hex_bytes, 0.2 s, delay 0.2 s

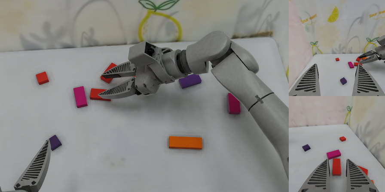R -105 821 488, -82 57 8, 10 0 99, 53. L -261 666 247, -11 36 93, 99 4 10, 119. Camera 880, 0 88 48, 100 0 0

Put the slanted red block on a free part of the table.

7D37F48878008008008D0800800800800800800011
